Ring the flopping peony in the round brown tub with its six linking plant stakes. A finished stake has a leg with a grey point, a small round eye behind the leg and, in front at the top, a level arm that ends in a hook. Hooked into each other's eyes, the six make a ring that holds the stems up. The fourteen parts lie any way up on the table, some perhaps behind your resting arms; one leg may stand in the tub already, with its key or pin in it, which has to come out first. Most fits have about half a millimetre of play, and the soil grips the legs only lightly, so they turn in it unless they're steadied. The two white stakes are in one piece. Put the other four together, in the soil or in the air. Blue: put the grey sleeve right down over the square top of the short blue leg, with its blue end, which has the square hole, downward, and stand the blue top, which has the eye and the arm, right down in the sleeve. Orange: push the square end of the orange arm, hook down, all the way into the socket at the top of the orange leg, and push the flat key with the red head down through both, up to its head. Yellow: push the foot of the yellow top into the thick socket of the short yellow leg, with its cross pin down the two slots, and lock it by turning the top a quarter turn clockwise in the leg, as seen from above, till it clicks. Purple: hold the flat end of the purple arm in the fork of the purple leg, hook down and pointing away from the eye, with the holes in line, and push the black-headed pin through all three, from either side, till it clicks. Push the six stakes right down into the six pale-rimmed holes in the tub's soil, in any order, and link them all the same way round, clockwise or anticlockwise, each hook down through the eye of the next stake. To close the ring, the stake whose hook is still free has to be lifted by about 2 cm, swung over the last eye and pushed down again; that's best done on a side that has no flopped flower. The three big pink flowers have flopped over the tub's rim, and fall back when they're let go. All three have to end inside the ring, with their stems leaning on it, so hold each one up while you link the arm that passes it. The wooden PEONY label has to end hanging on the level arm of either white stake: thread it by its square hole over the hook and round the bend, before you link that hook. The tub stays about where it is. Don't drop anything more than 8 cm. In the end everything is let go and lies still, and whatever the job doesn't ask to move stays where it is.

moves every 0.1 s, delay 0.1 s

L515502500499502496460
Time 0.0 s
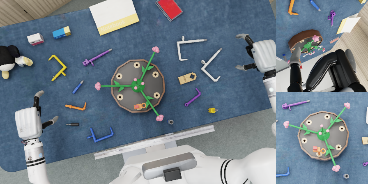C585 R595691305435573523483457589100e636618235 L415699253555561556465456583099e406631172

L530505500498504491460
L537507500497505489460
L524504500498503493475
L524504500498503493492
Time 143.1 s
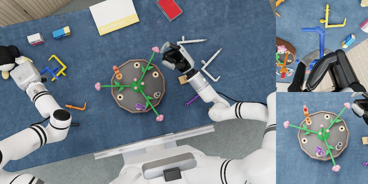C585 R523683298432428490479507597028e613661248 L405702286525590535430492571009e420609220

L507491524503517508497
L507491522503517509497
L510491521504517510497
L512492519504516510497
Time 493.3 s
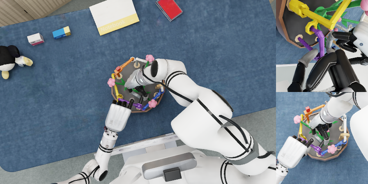C585 R505715263522555420433569528022e532600247 L493716258566561543522429567020e430676177

hold
R500500502
R500499502
hold
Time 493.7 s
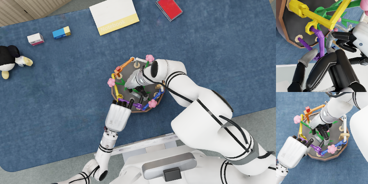C585 R505715263522555420433569529023e532600246 L493716258566561543522429567021e430676177

hold
L497495496
L494491492
R497496504 L484486487
R494491509 L476481486499499500500
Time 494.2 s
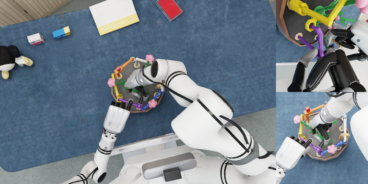C585 R505714264522556420433569529023e532600246 L491713256567561543522429567021e428674176

R496493507 L482487491
R500491508 L479494498498499500500
R501485512500500501500 L470496503
R500482517 L463495506498498499500
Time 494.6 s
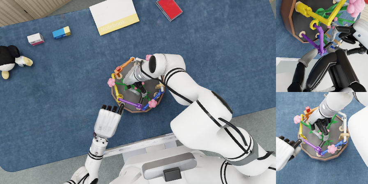C585 R503710267522556420433568529023e533599246 L482708253567561543520430568021e421667173

R512482515502502502500 L464494507
R524482513503503503500 L464494507499498500500
R527482513502505504500 L464495507498498500500
R526484513502504505500 L464495506498498499500
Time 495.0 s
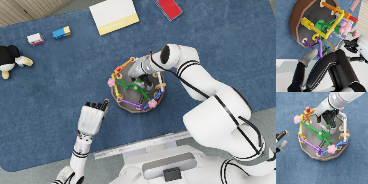C585 R510703273519559422431565533023e539593248 L468705255567560543517431570021e416660174

R528487513503504505500 L463495507
R528489513503505504500 L464495507499498500500
R529495514503505504500e528490509 L478496504
R531501515503504505500 L493499501
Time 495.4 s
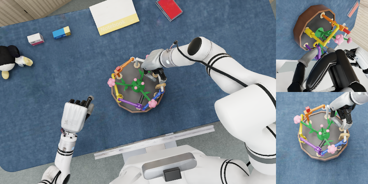C585 R521698279512564424429559538023e551586252 L454703258567560543514432572021e412654175

R530504513502505505500
R519503509501504503500
R514504506501503503500
R514505506502502503500
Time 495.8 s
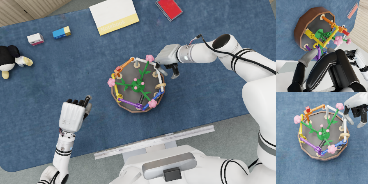C585 R531699284506567426427553543023e562585256 L453703258567560543514432572022e412654175

R515505507501504502500
R511504505500503502500
R509503504501502502500
R507502503
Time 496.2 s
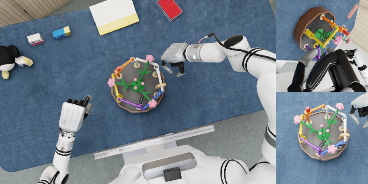C585 R537701287502569428427550546023e569586259 L453703258567560543514432572022e412654175

R505502503e503502502
R506503503500501501500
R506503502
R506502502500501502500
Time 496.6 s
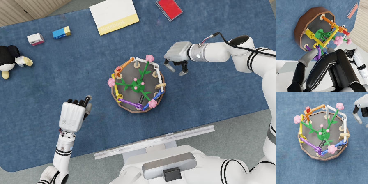C585 R540702288500570428427549548023e572587260 L453703258567560543514432572022e412654175

R503501501
hold
hold
hold
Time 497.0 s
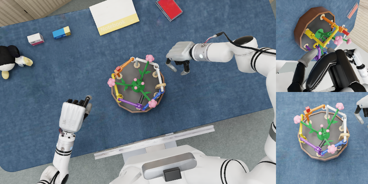C585 R541703288499570429427548548023e574587260 L453703258567560543514432572022e412654175

hold
hold
hold
hold
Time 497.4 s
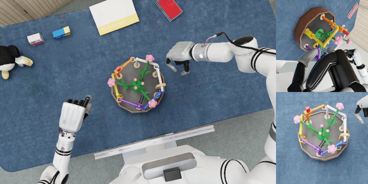C585 R541703288499570428427548548024e574587260 L453703258567560543514432572022e412654175

hold
hold
hold
hold
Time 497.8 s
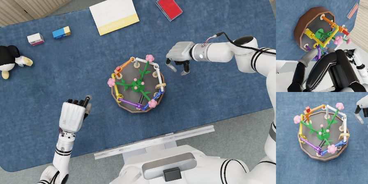C585 R541703288499570428427548548024e574587260 L453703258567560543514432572022e412654175

hold
hold
hold
hold
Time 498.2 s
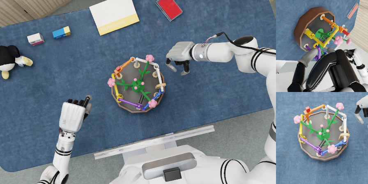C585 R541703288499570428427548548024e574587260 L453703258567560543514432572022e412654175

done
